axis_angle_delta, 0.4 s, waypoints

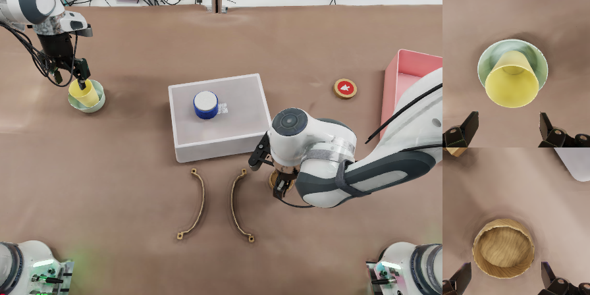R 243 -219 24, -11 -19 -98, 86 -50 0, 84. L 526 460 129, -36 10 -93, -25 -97 -1, 74. Camera 19 -15 867, 37 1 -93, 0 -100 0

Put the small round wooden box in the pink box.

right position: 0.9 2.1 -1.0; rotation: 0.88 -0.14 -0.46 1.1; gripper: 8.5
left position: -0.2 0.0 0.1; rotation: 0.24 -0.32 0.92 0.1; gripper: 7.4
